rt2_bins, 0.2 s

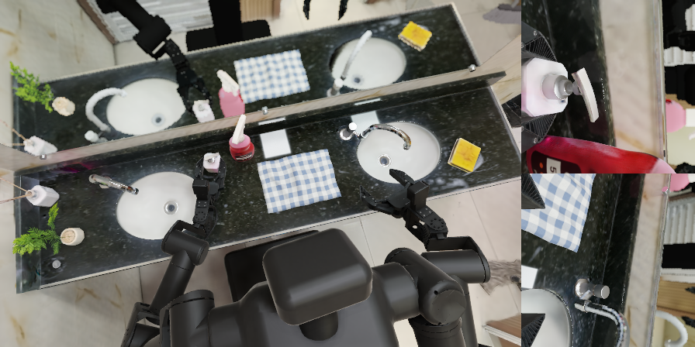R 270 -330 154, 80 21 -56, 27 -96 1, 108. L 463 177 53, 91 -23 -35, -25 -97 -1, 59. Camera 155 65 1029, 22 -5 -97, -21 -98 0

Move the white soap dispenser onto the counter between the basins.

0 128 128 128 128 128 128 0 128 129 129 128 128 128 155
